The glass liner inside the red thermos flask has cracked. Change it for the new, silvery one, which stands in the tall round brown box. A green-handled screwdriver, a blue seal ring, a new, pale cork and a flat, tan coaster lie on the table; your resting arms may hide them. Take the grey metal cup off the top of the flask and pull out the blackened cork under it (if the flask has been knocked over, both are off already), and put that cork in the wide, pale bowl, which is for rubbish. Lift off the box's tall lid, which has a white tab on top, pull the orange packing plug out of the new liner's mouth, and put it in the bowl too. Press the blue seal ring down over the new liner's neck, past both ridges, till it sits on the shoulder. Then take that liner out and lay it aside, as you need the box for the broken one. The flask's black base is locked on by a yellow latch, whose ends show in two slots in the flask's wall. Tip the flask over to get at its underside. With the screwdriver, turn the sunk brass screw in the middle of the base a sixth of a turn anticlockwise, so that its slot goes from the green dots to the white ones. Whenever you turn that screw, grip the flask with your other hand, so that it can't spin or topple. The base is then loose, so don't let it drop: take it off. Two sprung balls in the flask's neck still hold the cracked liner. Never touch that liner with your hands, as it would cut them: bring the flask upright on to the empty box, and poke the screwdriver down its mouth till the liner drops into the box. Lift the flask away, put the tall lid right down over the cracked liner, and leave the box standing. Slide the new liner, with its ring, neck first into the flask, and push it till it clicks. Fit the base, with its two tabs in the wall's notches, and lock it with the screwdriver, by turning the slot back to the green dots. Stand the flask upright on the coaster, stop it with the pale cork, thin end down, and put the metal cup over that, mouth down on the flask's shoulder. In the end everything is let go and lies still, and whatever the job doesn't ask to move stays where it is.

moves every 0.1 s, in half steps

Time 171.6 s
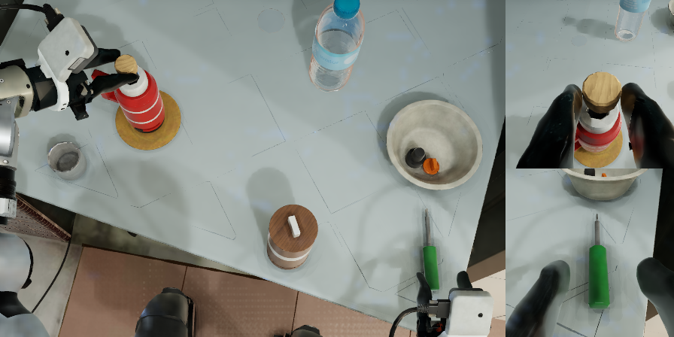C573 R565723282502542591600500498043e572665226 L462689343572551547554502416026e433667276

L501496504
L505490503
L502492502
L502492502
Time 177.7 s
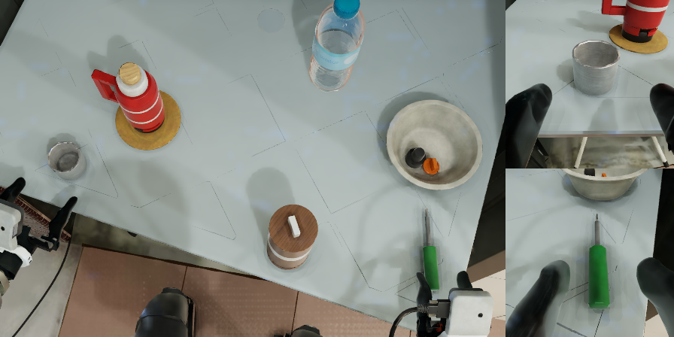C573 R565723282502542591600500498043e572665226 L429723312534532588593499464069e416686233

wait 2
L509516531
L518532562
L520540566
L515546546494500503500
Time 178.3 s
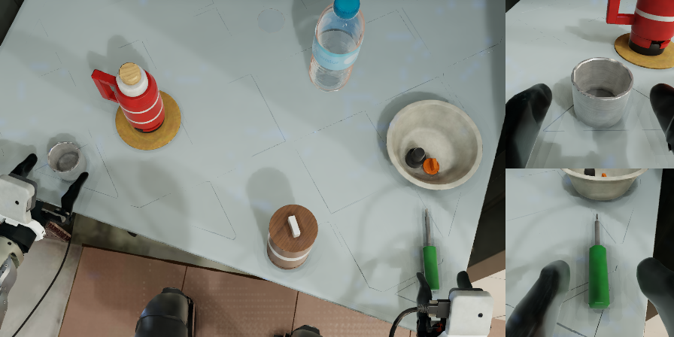C573 R565723282502542591600500498043e572665226 L432725322534530589594500465069e419691241

L510534527494500503500
L509524519
L507514507
L509510503
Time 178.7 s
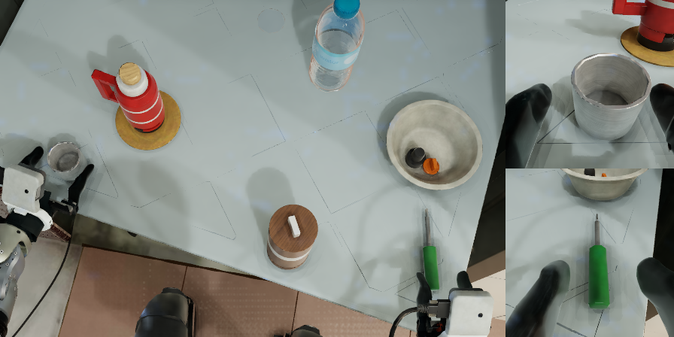C573 R565723282502542591600500498043e572665226 L433728326533532589594501465069e421693245

L508506499
L508504499
L508504501
L508502501
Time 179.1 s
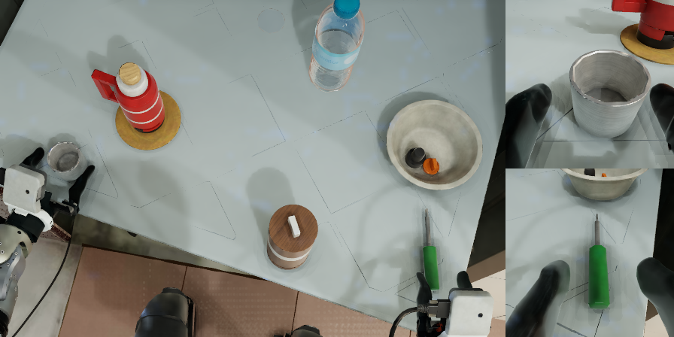C573 R565723282502542591600500498043e572665226 L433729326533532589594500465069e422693245

L506502501
L504502499
hold
hold
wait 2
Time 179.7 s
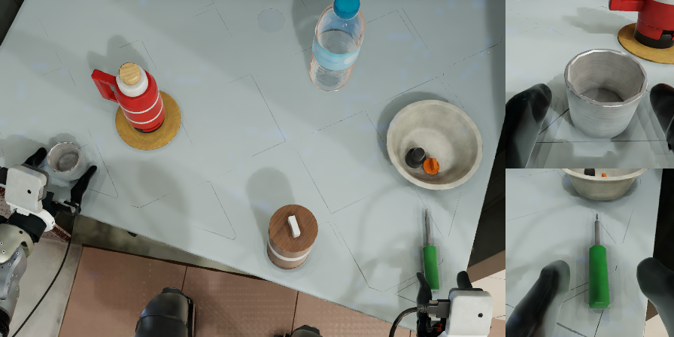C573 R565723282502542591600500498043e572665226 L434729325534532588593500465069e422693245

L500498500500500500465
L500498500500500500465
L500500500500500500478
L500500500500500500488
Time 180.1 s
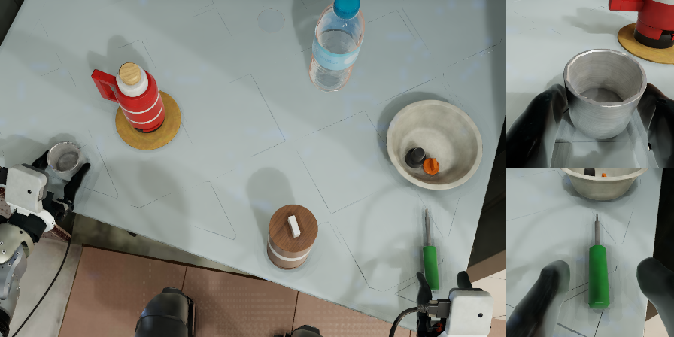C573 R565723282502542591600500498043e572665226 L434729325534532588593500464048e421693245

L500498500500500500488
L500498500500500500488
L503464504505500509490
L505428505509500521490
L514416512519502542490
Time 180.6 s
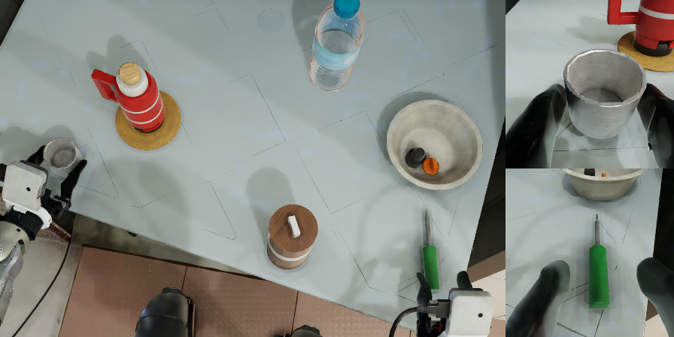C573 R565723282502542591600500498043e572665226 L434722326531533589593510464048e419689244

L525422516526502553490
L525432518530502562490
L523436519530502566490
L521434519531500568490
